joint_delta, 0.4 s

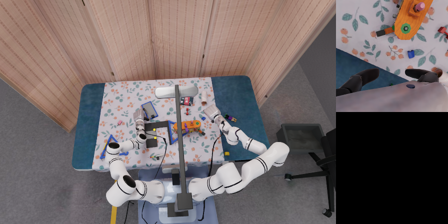R joints 22 -68 57 -116 11 37 233, 439 -259 184, 1 0 -100, 90 44 1, 43, tips -9 93 126, -21 128 150, -26 82 95, -39 82 75, -56 86 66. L joints -57 -106 -30 -60 15 50 33, 553 158 50, 31 -75 -58, 93 37 1, 34, tips 16 92 118, 38 128 140, 39 81 90, 54 82 79, 65 87 60. Camera -110 31 1359, 46 -1 -89, -7 -100 -2

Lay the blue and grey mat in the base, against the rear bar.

R500500500500500500500507t500501499 L502491500515509490492506t500500499i500499500r500500500
